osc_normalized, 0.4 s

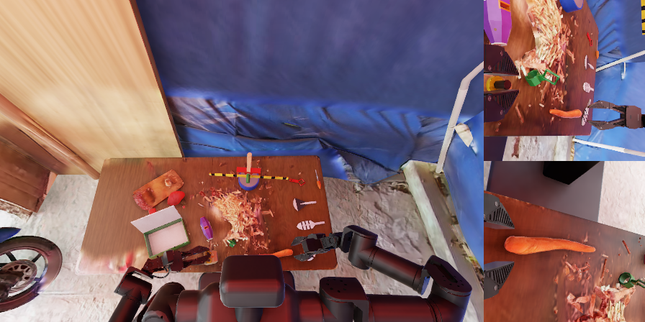R 204 -225 55, -8 49 -87, 99 16 0, 45. L 196 180 71, 29 -86 -41, -95 -31 -2, 19. Camera 64 8 1268, 45 1 -90, -1 -100 -1

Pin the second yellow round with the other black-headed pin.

[0.000, 0.006, 0.006, 0.000, 0.000, 0.000, 0.16, -0.034, 0.112, 0.063, 0.000, 0.000, 0.000, 0.63]
